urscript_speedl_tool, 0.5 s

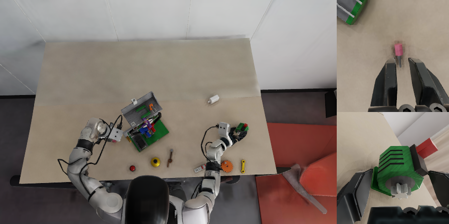R 354 1051 337, 77 26 58, 56 -70 -43, 65. L -262 1044 293, 18 98 -5, -30 0 -95, 15. Camera 1092, 1 92 38, 100 -1 0

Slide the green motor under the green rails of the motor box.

speedl(in_tool([-0.001, 0.000, 0.006, 0.00, 0.00, 0.00]), a=5) # right
rq_move(50) # right
speedl(in_tool([0.000, 0.000, 0.000, 0.00, 0.00, 0.00]), a=5) # left
rq_move(204) # left
